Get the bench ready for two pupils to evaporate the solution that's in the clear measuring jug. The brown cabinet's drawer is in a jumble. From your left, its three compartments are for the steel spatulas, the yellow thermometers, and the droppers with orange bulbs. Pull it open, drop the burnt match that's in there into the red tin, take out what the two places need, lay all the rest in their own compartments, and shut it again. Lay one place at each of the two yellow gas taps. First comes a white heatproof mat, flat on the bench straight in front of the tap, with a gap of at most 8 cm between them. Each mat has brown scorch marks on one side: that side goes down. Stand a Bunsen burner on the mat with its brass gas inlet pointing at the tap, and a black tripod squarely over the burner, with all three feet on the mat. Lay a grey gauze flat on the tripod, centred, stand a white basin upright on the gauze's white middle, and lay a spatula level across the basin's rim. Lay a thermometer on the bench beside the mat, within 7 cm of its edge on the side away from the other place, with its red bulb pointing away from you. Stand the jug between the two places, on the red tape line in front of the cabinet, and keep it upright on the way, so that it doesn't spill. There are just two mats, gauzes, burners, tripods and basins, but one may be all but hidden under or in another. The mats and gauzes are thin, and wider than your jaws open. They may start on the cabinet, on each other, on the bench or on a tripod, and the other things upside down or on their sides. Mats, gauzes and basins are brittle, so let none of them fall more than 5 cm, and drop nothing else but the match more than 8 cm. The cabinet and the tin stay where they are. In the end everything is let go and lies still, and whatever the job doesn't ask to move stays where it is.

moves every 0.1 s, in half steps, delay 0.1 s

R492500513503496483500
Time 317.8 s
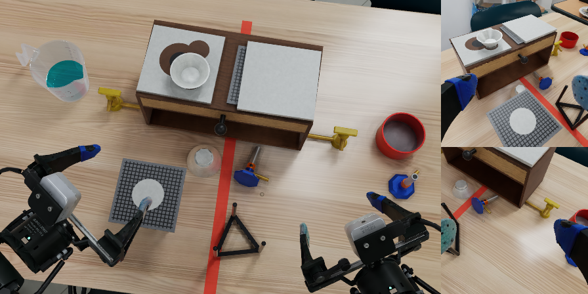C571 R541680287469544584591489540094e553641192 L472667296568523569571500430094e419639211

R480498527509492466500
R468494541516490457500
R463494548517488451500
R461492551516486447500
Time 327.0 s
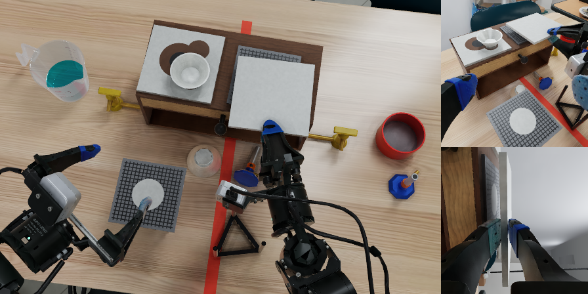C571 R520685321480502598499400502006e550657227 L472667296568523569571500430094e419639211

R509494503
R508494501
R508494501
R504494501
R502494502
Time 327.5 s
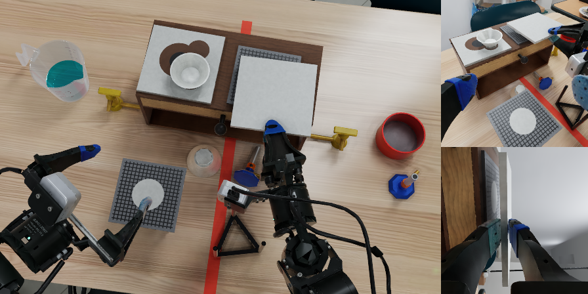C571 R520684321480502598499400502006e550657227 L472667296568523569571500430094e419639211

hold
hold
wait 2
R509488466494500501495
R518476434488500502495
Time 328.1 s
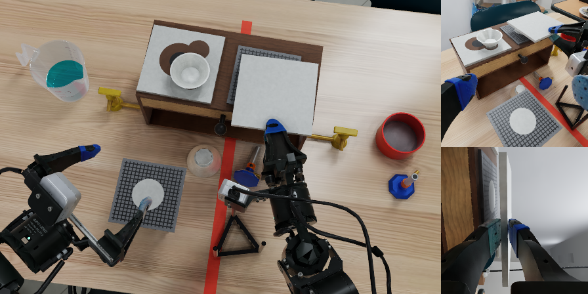C571 R521682319481502598500400502006e553655223 L472667296568523569571500430094e419639211

R532472404480500503495
R540464391476500504495
R560478394468500505495
R574494404462498506495
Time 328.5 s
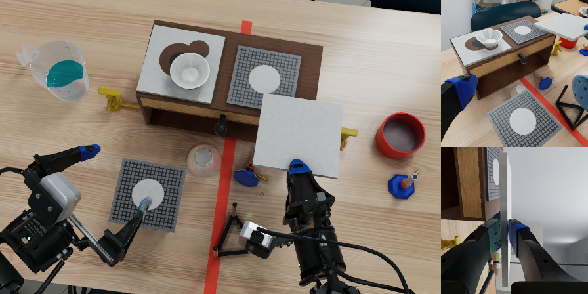C571 R531678298482520596504402521006e565643210 L472667296568523569571500430094e419639211

R576540440464498504495
R566578472470498503495
R558610497478500501495
R551622516484502498495
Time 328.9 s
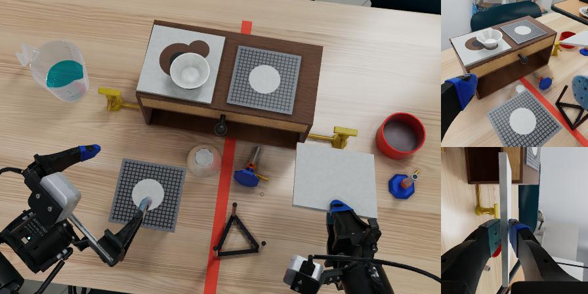C571 R546690291481539590506409540006e572634208 L472667296568523569571500430094e419639211

R531614515488502502495
R522604509490500502495
R510574502494500501495
R502550500
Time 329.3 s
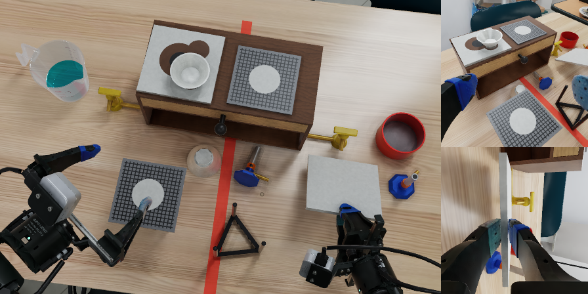C571 R551710293482544588508412546006e566644213 L472667296568523569571500430094e419639211

R496524499498500500514
R494510499
R496504499
R494504499500498500492
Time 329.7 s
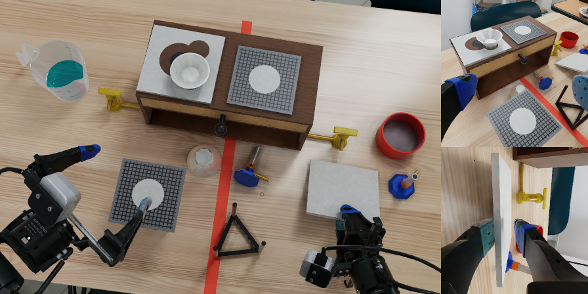C571 R552713293482544588509412546018e564647214 L472667296568523569571500430094e419639211

R494504499498498500491
R494506499498498500495
R498504498
R498504498
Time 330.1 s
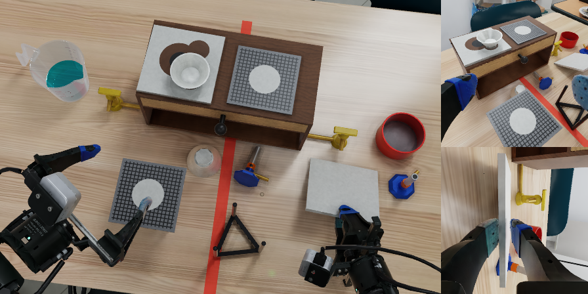C571 R551713293482544588509411546010e564647214 L472667296568523569571500430094e419639211

hold
R497516494488500502511
R496528490478500503511
R499534492474500504514
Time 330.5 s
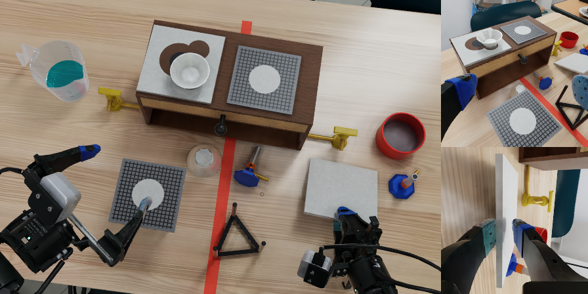C571 R550716292481551584509416553020e564647215 L472667296568523569571500430094e419639211

R501532496475500506509
R500518476482500503506
R497506454490500502500
R495466452494500501500
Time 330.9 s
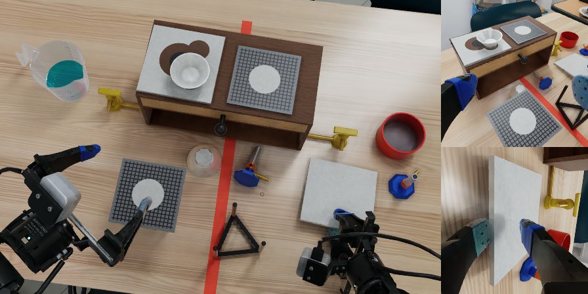C571 R549720288479561576511424564029e566645214 L472667296568523569571500430094e419639211

R497426468
R498442490e522462472
R500478500e502490486
hold
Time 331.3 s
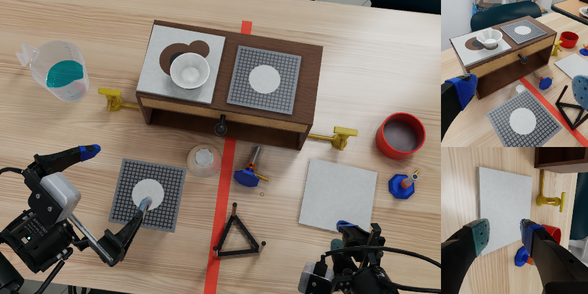C571 R549711284479561576511424564029e570639209 L472667296568523569571500430094e419639211

hold
hold
hold
hold
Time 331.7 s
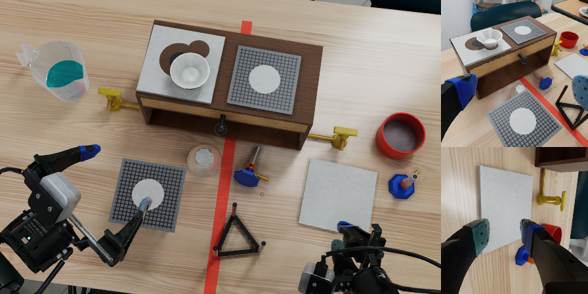C571 R549711284479561576511424564029e569639209 L472667296568523569571500430094e419639211

hold
R509496505495514509500
R520494509492526515500
R527488516493538521500
R533488517492544526500
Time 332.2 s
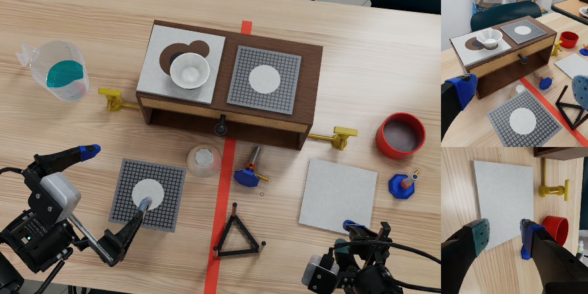C571 R552710285486563576529429564029e569639208 L472667296568523569571500430094e419639211

R533488517490546528500
R535488517490546526500
R533486517492546528500
R533486517492546528500
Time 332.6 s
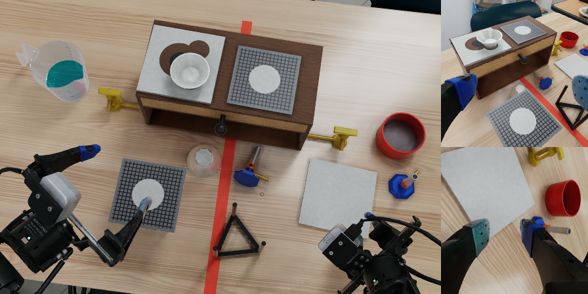C571 R559708288498567574563443553029e567640207 L472667296568523569571500430094e419639211

R533486517490546526500
R533486519490546528500
R532484523492546528500
R534482523492548526500
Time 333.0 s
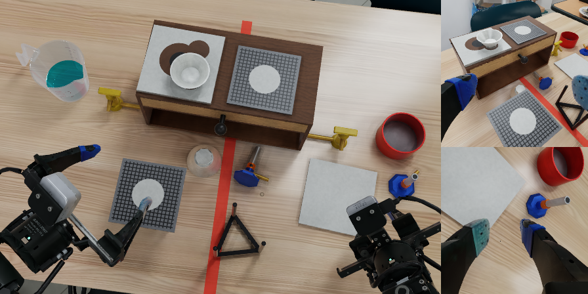C571 R566707290508574567587462531029e565643208 L472667296568523569571500430094e419639211

R532484521492546528505
R534484523492546528505
R536484523492548526500
R538484521492548526500
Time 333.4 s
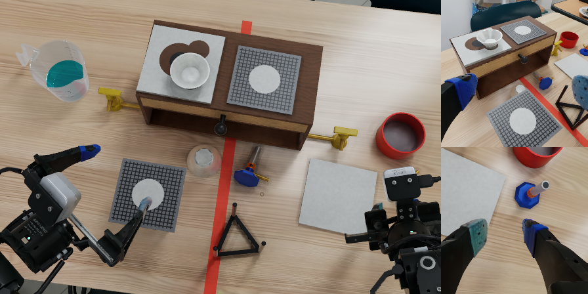C571 R572704294514581557598482502034e562647212 L472667296568523569571500430094e419639211

R535486519492548528500
R537486519492548528500
R528508524495532519500
R521528529497516509500
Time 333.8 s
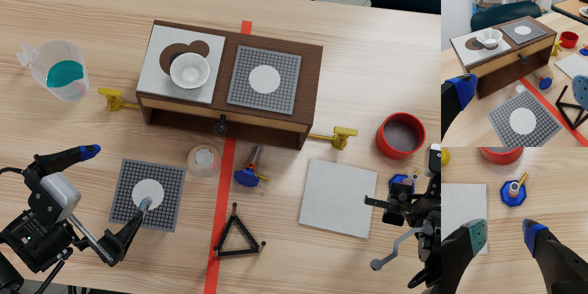C571 R579702298515586548596498473034e561651219 L472667296568523569571500430094e419639211

R506526515497508505500
R497510505
hold
hold
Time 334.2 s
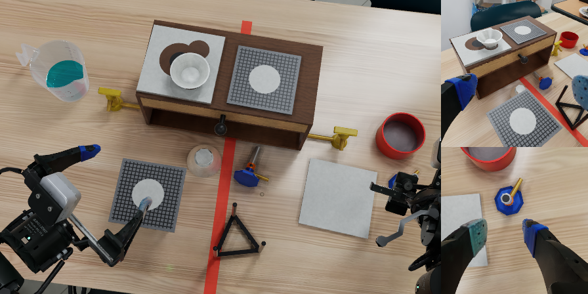C571 R580706300515587547595500469034e559652225 L472667296568523569571500430094e419639211

hold
R503524518
R507546535
R507552531
R508546523
R506526511500502500466
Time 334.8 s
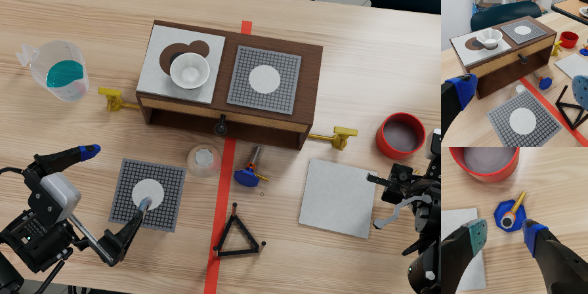C571 R582714306515587547595500469034e558653231 L472667296568523569571500430094e419639211

R500510502500502502466
R500502498500500500481
R500500500500500500490
R498500500500500500489
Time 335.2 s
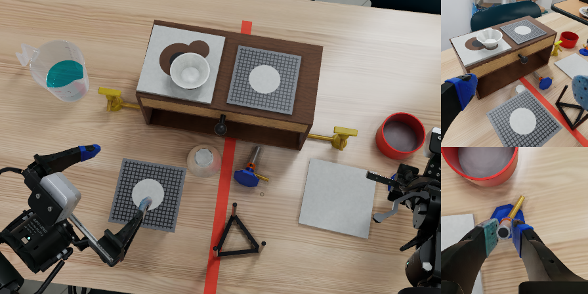C571 R582715307515587547595500469011e558653233 L472667296568523569571500430094e419639211

R498500500500500500489
R500478500
R500456500
R504446501
R509446503
R506468501
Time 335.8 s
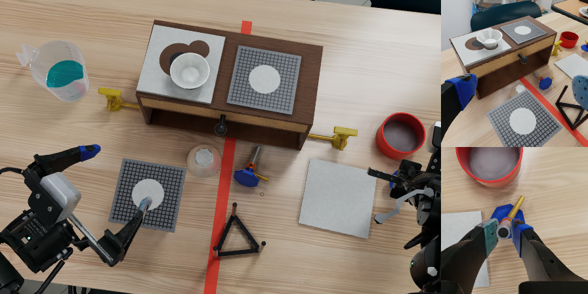C571 R581707306515587547595500470011e559653231 L472667296568523569571500430094e419639211

R506486501
R506496499
R506496499
R506496499
R506496499
R504498501
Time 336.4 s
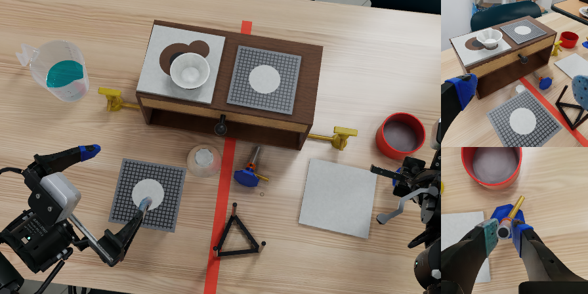C571 R581706307515587547595500470011e560652230 L472667296568523569571500430094e419639211

hold
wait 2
R479500495498484500490
R456502491498470500490
R433502486500454500490
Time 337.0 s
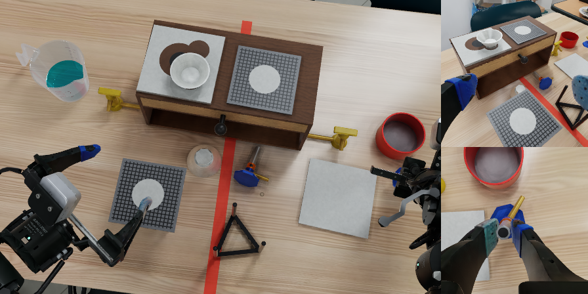C571 R579705306511587548597500478012e560652229 L472667296568523569571500430094e419639211

R417506485500444502490
R417504485500442500490
R417502485500442500490
R419504484498444500490
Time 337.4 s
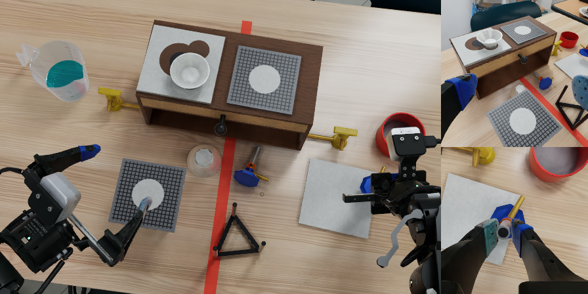C571 R562706303491587548599501517012e562651225 L472667296568523569571500430094e419639211

R421508484498446500490
R450528490500466500490
R479544497502488500490
R494540499
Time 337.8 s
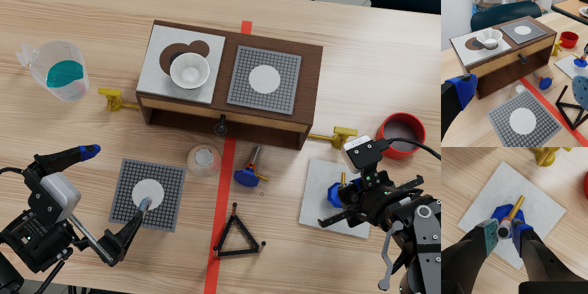C571 R553710301481587545592500540012e562650225 L472667296568523569571500430094e419639211

R491526497
R494510503500498502525
R492502503500496502525
R492502501500498500518
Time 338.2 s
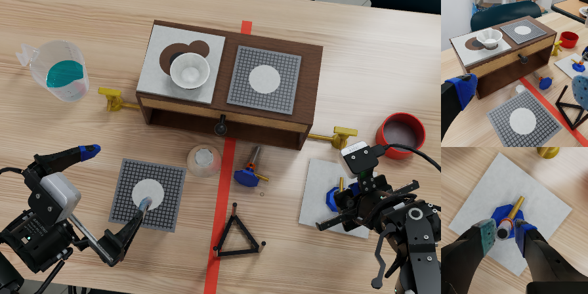C571 R553713301480587545592500540032e561651226 L472667296568523569571500430094e419639211

R492502499
R492502499
R494504499
R496504499
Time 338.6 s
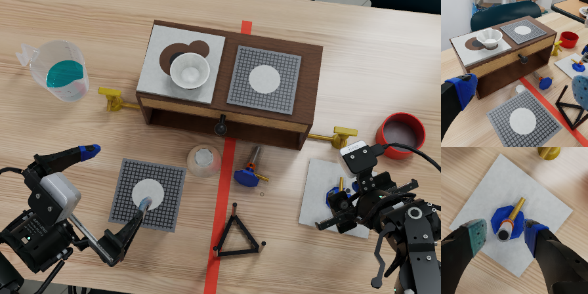C571 R552714300480587545591500540035e562651225 L472667296568523569571500430094e419639211

R502476488
R510450474
R518444473
R519448477
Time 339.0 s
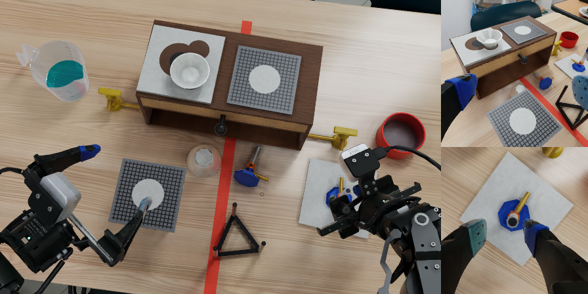C571 R553707297480587544591500541035e564649222 L472667296568523569571500430094e419639211

R510470486
R508488497
R504498499
R504498499
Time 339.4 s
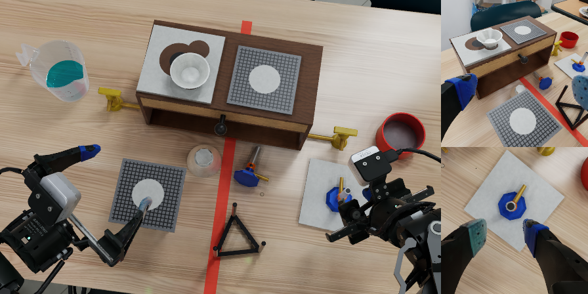C571 R554703295480587545591500541035e566646219 L472667296568523569571500430094e419639211

R504498499
R504498499
R504500499
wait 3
L521520495490504512488
L543542489478506526488
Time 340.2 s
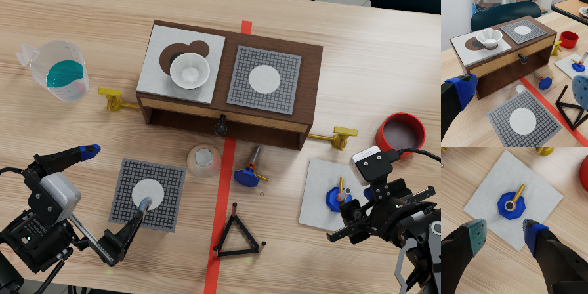C571 R554703295480587545591500541035e566646219 L472670295567529568571499430088e420641212

L568550483473510533477
L580556482469512537482
L584558481467512537474
L584556483467512537482
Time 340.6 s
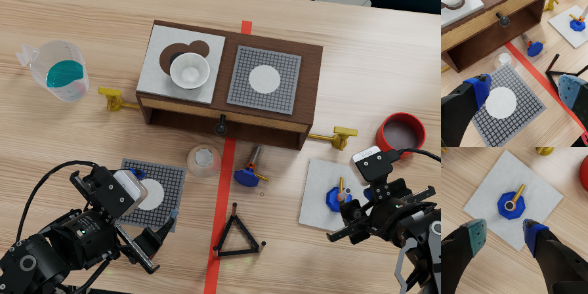C571 R554703295480587545591500541035e566646219 L486684291558563552566502425057e426649220

L583558485467512537475
L580562484466512540482
L564560494476508528488
L550556507488504512495
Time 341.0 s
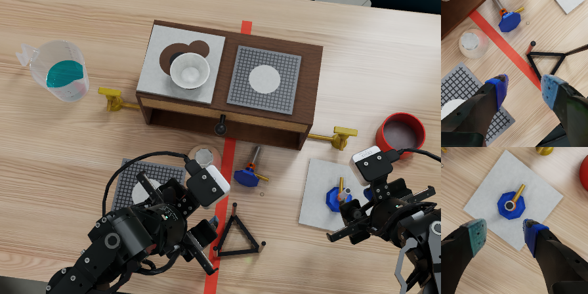C571 R554703295480587545591500541035e566646219 L502696288543584532560500420030e440660232

L517540507495500507500
L504516501
hold
hold
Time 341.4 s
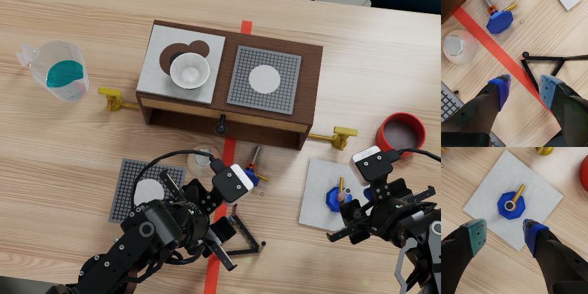C571 R554703295480587545591500541035e566646219 L503701289540587530560500420028e445662235

hold
L516522510500502500500
L529546516500504500500
L526552514
L522546509
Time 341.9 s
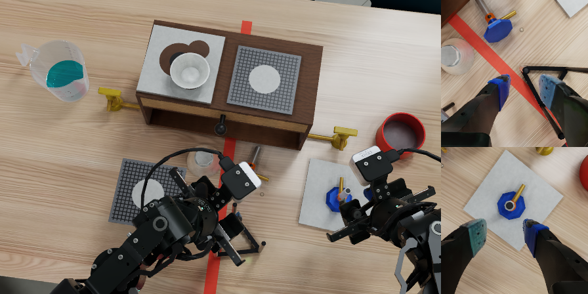C571 R554703295480587545591500541035e566646219 L508708292541586530559500419028e447662238

L511526506500502502472e501500522
L502510502500502502472e492500515
L498502500500502502487
L496502499498500500494
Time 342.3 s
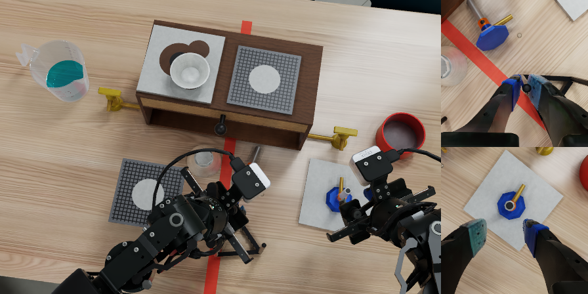C571 R554703295480587545591500541035e566646219 L510710292541586530558501418007e449662240

L498502498498500500494
L498502500500500500494
L498480500
L496458499
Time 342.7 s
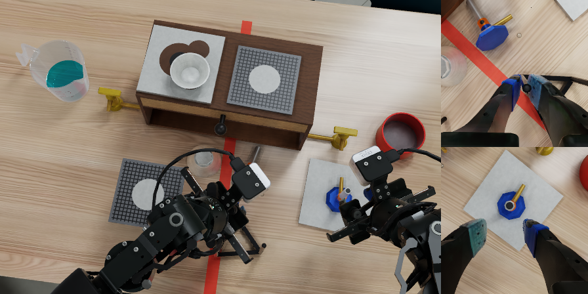C571 R554703295480587545591500541035e566646219 L509710292540587529558501418007e448662240

L504444501
L509444503
L505466503e494498513
L503482506e492498513
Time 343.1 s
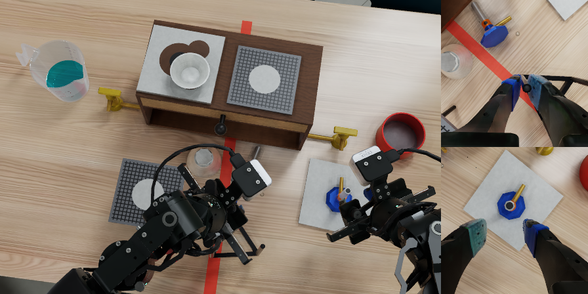C571 R554703295480587545591500541035e566646219 L509701292540587529558500419007e448662241

L501494504
L506494499
L506494501
L506494501
L504494501
L502496500
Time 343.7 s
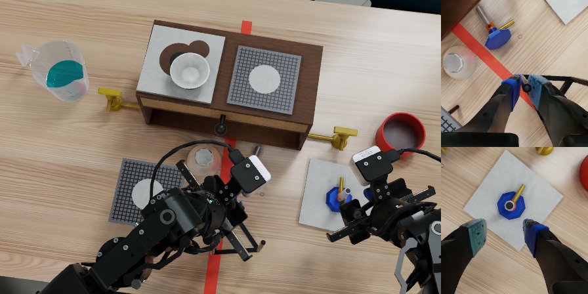C571 R554703295480587545591500541035e566646219 L509701292540587529558501418007e447662242

hold
hold
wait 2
R496484503494506513500
R492468503490514524500
